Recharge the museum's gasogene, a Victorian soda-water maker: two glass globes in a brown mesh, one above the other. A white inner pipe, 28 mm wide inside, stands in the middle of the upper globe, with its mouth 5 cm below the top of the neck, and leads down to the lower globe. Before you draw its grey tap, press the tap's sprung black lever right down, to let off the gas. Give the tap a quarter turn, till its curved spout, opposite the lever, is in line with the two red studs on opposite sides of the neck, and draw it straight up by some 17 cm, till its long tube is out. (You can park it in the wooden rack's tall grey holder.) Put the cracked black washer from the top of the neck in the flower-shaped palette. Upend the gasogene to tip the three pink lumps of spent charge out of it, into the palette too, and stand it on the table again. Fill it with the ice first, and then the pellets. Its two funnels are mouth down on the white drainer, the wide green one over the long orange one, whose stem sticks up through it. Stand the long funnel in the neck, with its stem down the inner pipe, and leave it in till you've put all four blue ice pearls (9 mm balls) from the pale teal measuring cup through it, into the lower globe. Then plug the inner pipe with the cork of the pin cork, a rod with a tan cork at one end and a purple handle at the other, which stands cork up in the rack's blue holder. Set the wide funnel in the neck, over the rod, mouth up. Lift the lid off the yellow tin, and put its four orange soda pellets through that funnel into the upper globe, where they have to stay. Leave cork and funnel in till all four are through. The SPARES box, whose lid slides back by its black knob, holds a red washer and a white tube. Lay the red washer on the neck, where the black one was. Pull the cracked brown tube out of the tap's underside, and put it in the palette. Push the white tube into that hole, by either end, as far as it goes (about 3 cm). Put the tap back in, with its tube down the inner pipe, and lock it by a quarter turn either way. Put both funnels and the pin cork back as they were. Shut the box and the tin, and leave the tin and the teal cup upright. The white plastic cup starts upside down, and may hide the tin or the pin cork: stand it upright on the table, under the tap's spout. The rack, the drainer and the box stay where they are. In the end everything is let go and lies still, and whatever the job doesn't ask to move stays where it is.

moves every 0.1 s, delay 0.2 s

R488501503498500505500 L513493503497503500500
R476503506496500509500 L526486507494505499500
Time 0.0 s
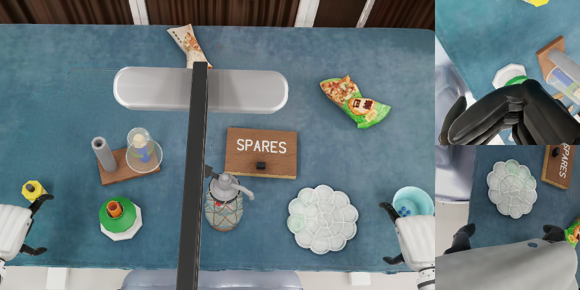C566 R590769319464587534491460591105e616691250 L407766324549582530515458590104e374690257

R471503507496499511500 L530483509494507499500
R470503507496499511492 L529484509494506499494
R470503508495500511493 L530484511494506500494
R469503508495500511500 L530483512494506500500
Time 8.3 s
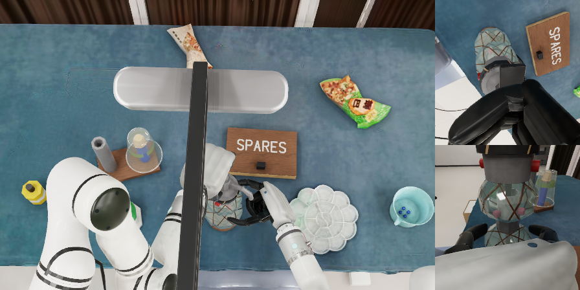C566 R507779339404526507508500600066e593725276 L502741340532595508537480591047e460653301

R495503501
R495502502
R495502501
R495502501
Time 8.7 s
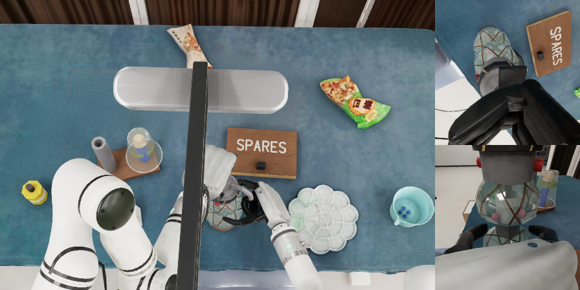C566 R504779339404526507508500600066e591726276 L503742340532595508537480591047e461655301

R496502501
R499501501500500500460 L499500500500501500464
R500501501500500500460 L499500500500501500464
R501501501500500500489 L499500500499500500490
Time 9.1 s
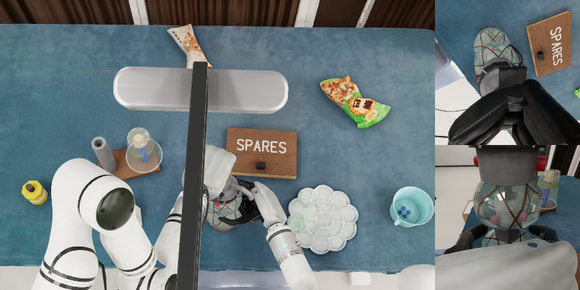C566 R502780339404526507508500600053e590728277 L503742340532595508537480591035e461655301

R501501501501500500488 L500500500500500500490
R501501501501500500488 L500500500500500500490
hold
hold
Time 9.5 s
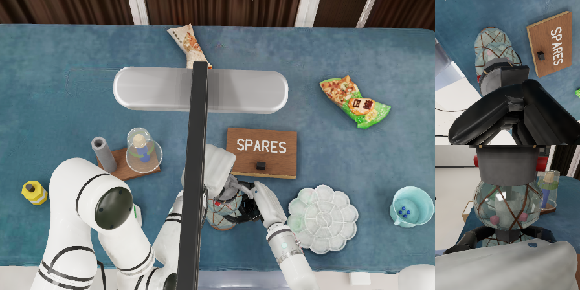C566 R502780339404525507508500600041e589728277 L503742340532595507537481591024e460655302

hold
hold
L500500499500507500490
R501501500500498500490 L500500499500513500490
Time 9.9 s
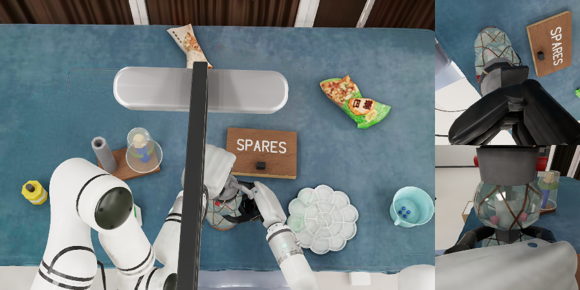C566 R502780339403525507508500600041e589728277 L503742340532595507537481591024e459655302

L499500500500515500490
R501501500500497499490 L499500501500516500490
R501501500500497499490 L499500501500517500490
R501501500500496499490 L499500500500518500490
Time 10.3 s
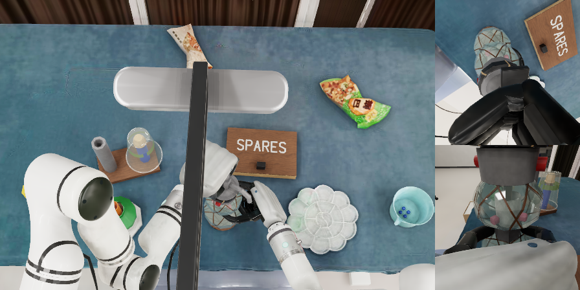C566 R502780339403525506506500600041e590727277 L503742340532595502553480583024e452653304

R501501500500496499490 L498500500500518500490
R501501500500497499490 L498500501500517501490
R501501501500497500490 L499500501500516501490
L499500501500515501490
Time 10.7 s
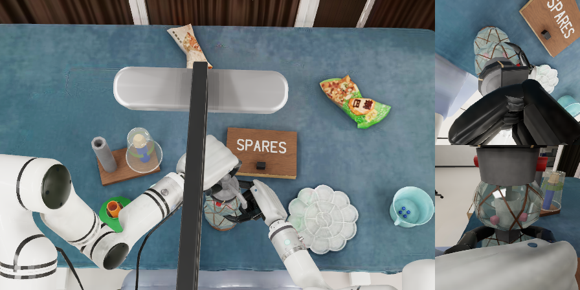C566 R502780339403525502502500600041e591725279 L503742340532594493572480567024e439651305

R500501500500497499490 L498500501501514501490
L499500500501513500490
R501501500500498499490 L499500500501512500490
R501501500500497500490 L500500500501512501490
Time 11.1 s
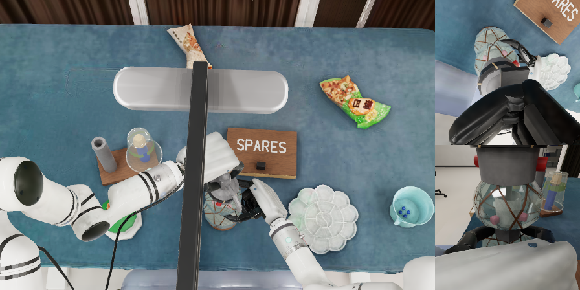C566 R502780339403525499499500600041e591724280 L503742340530594486584481550024e431651304

L500500501501512501490
R501501500500498499490 L499500501501512500490
R501501501500498499490 L499500501501513500490
R502501501500497500490 L500500500501514500490
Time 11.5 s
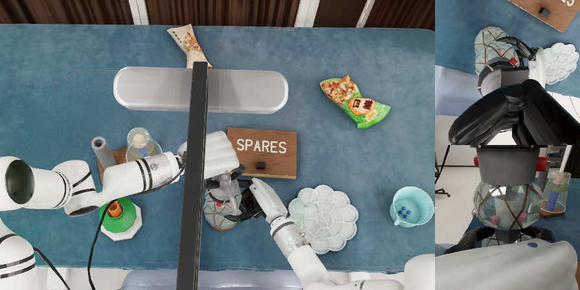C566 R502780339403525496496500600041e592723281 L503742340527594481592481536024e428652305

L501500500502516500490
R501501500500497499490 L501501500501517500490
R501501500500497499490 L500501500501518500490
R501501500500496499490 L500501500501519500490
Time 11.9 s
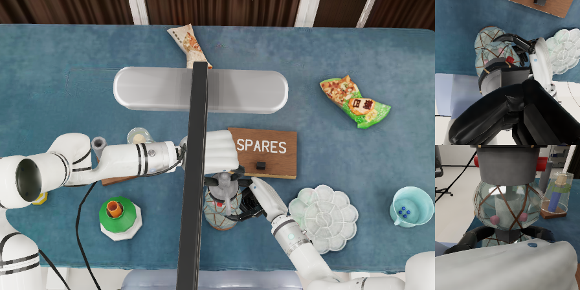C566 R502780339403525493493500600041e592722281 L503742340523594476597481517024e429657307

R500501500500496500490 L501501499501520500490
R500501499500496500490 L500502499502520500490
L500500499501512500490
L500498499501504500490
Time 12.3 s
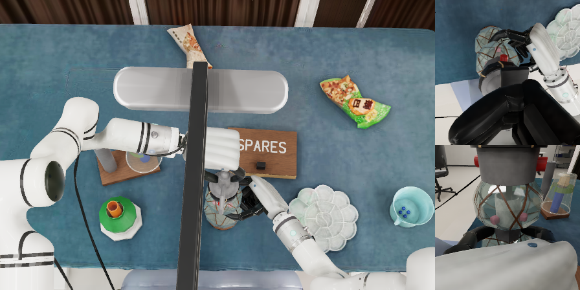C566 R502780340404525489489500599041e592720283 L503741340516594471598481490024e434666310

L500496499
L500494500
L501493500
L501494500
